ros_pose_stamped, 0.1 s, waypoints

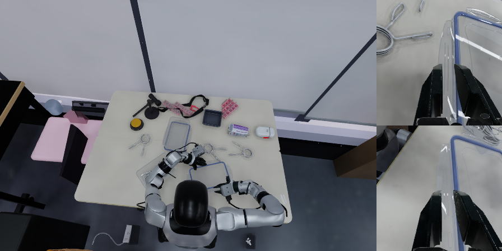R 157 -120 91, -3 81 -59, 91 26 31, 15. L 295 -60 87, 4 -80 -60, -89 -31 34, 15. Camera -98 10 1175, 49 3 -87, 6 -100 1
right_pose: {position: {x: 0.1568, y: -0.1202, z: 0.0910}, orientation: {x: -0.480, y: -0.752, z: -0.371, w: 0.258}}
right_gripper: {position: 0.0146}
left_pose: {position: {x: 0.2952, y: -0.0602, z: 0.0874}, orientation: {x: 0.769, y: -0.457, z: 0.249, w: 0.372}}
left_gripper: {position: 0.0149}

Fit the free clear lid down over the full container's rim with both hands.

right_pose: {position: {x: 0.1620, y: -0.1014, z: 0.1057}, orientation: {x: -0.496, y: -0.737, z: -0.384, w: 0.251}}
right_gripper: {position: 0.0000}
left_pose: {position: {x: 0.2973, y: -0.0387, z: 0.1082}, orientation: {x: 0.757, y: -0.468, z: 0.257, w: 0.376}}
left_gripper: {position: 0.0000}
